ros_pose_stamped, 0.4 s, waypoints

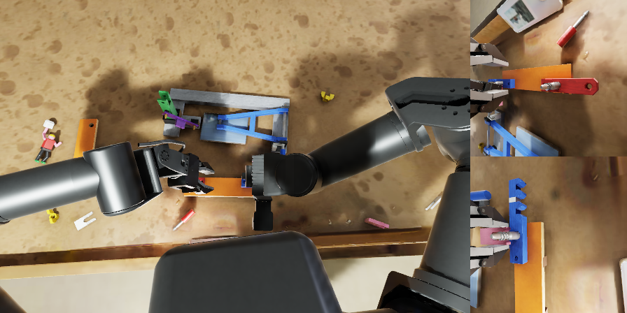R 332 -90 64, 26 -3 -97, 12 99 1, 28. L 321 52 121, -7 -50 -87, 99 -14 0, 38. Camera 146 -2 848, 30 -4 -95, -11 -99 0
right_pose: {position: {x: 0.3319, y: -0.0895, z: 0.0640}, orientation: {x: 0.062, y: 0.990, z: -0.005, w: 0.130}}
right_gripper: {position: 0.0275}
left_pose: {position: {x: 0.3214, y: 0.0516, z: 0.1214}, orientation: {x: 0.729, y: 0.634, z: -0.195, w: 0.170}}
left_gripper: {position: 0.0384}

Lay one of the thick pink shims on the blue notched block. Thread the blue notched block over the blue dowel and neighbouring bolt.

right_pose: {position: {x: 0.3148, y: -0.0880, z: 0.0624}, orientation: {x: 0.063, y: 0.990, z: -0.002, w: 0.127}}
right_gripper: {position: 0.0130}
left_pose: {position: {x: 0.3216, y: 0.0517, z: 0.1214}, orientation: {x: 0.729, y: 0.634, z: -0.195, w: 0.170}}
left_gripper: {position: 0.0391}
